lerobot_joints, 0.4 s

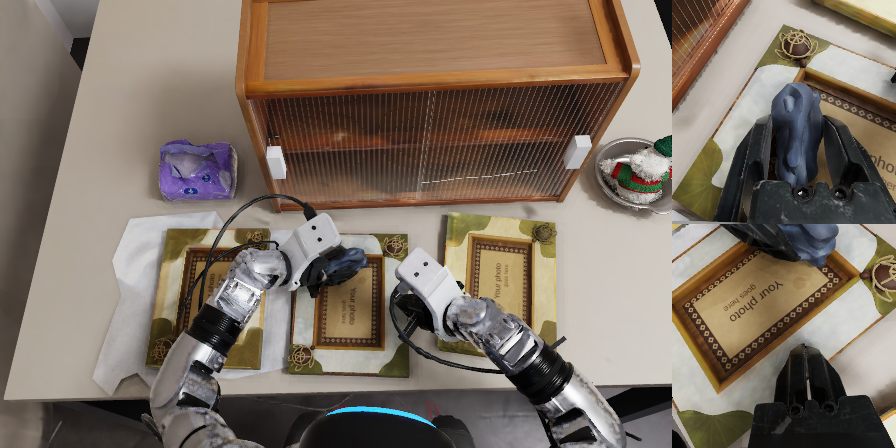R joints -33 -32 37 -15 37 59 17, 288 -10 31, 36 61 -71, 86 -51 0, 0. L joints -33 43 -29 9 -25 32 -46, 344 74 37, 38 -71 -59, -88 -48 1, 35. Camera 2 5 860, 44 10 -89, 11 -99 -6
{"right_j1.pos": -33.0, "right_j2.pos": -32.4, "right_j3.pos": 37.1, "right_j4.pos": -14.8, "right_j5.pos": 37.5, "right_j6.pos": 59.1, "right_j7.pos": 17.5, "right_grip.pos": 0, "left_j1.pos": -33.3, "left_j2.pos": 43.0, "left_j3.pos": -29.2, "left_j4.pos": 9.3, "left_j5.pos": -24.7, "left_j6.pos": 32.1, "left_j7.pos": -46.2, "left_grip.pos": 43}

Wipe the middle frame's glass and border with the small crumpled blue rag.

{"right_j1.pos": -32.7, "right_j2.pos": -32.3, "right_j3.pos": 37.6, "right_j4.pos": -14.2, "right_j5.pos": 37.5, "right_j6.pos": 59.6, "right_j7.pos": 17.5, "right_grip.pos": 0, "left_j1.pos": -33.3, "left_j2.pos": 42.5, "left_j3.pos": -30.1, "left_j4.pos": 8.5, "left_j5.pos": -24.2, "left_j6.pos": 32.7, "left_j7.pos": -45.6, "left_grip.pos": 0}
